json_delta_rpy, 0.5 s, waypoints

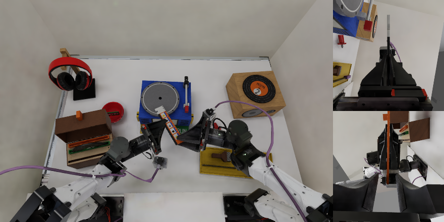R 219 -16 231, 28 95 -15, -17 -10 -98, 36. L 284 41 212, 45 -89 0, 19 9 98, 4. Camera 35 49 887, 41 -2 -91, -1 -100 2

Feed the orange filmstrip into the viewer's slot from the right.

{"right": {"position": {"x": 0.5, "y": -0.6, "z": -0.8}, "rotation": {"roll": 0.0, "pitch": -0.1, "yaw": 0.0}, "grip": 0.00}, "left": {"position": {"x": -0.2, "y": -0.2, "z": -0.7}, "rotation": {"roll": -0.3, "pitch": 0.4, "yaw": 0.5}, "grip": 0.00}}
